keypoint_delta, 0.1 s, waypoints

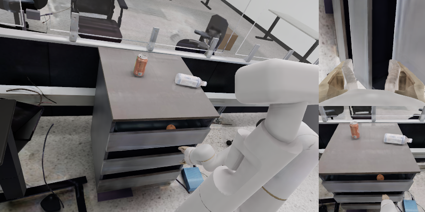R 416 942 716, -18 80 57, -24 -60 76, 62. Camera 700, 19 64 75, 96 -29 0

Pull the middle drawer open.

R499509502505505486501506497
